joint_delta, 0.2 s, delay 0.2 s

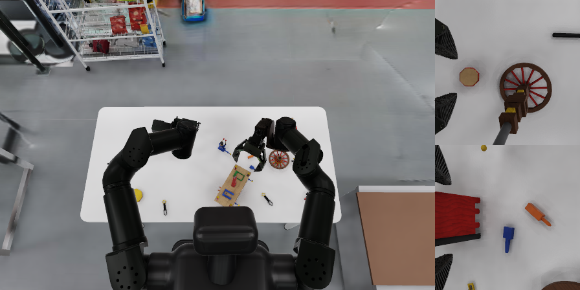R joints -85 -19 125 -45 147 46 -72, 425 -104 71, -43 25 -87, -50 -87 0, 87. L joints -103 18 -131 -81 -144 -49 52, 523 207 88, 2 26 -97, 100 -10 0, 47. Camera 29 1 1346, 37 1 -93, 1 -100 -1

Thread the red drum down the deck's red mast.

R500500500500500500500499 L510499502510493504501501
